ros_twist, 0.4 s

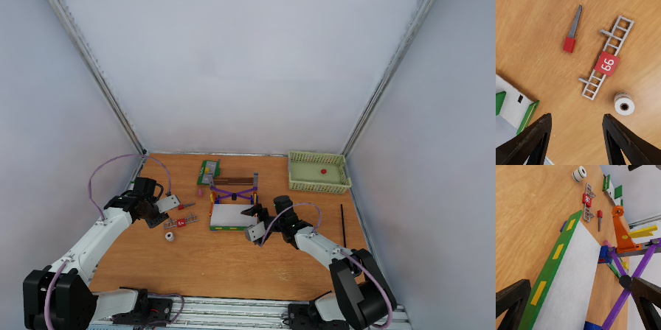R 286 -51 121, 22 84 -50, 59 29 75, 91. L 306 294 136, 36 3 -93, -73 -61 -30, 48. Camera -51 -64 895, 63 2 -77, 3 -100 0

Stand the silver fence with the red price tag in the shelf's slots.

right_twist: {linear: {x: 0.000, y: 0.000, z: 0.000}, angular: {x: 0.00, y: 0.00, z: 0.00}}
right_gripper: {position: 0.092}
left_twist: {linear: {x: 0.022, y: 0.076, z: -0.114}, angular: {x: -0.19, y: 0.15, z: -0.55}}
left_gripper: {position: 0.048}
